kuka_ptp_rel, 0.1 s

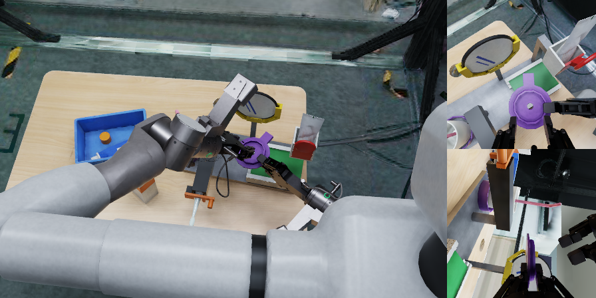R joints 24 17 -84 -78 -64 21 -16, 364 179 167, 61 79 -8, -5 14 99, 11. L joints -55 87 84 -125 -76 29 1, 368 226 227, 45 -44 -78, -62 -78 8, 38. Camera -147 225 1115, 49 4 -87, 8 -100 0

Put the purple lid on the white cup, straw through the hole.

R: PTP_REL {A1 -0.60, A2 -0.15, A3 0.77, A4 0.22, A5 1.39, A6 -1.13, A7 -0.89}
R: GRIP(0.0)
L: PTP_REL {A1 0.93, A2 1.18, A3 0.93, A4 -0.13, A5 0.84, A6 -2.55, A7 -0.24}
L: GRIP(38.3)
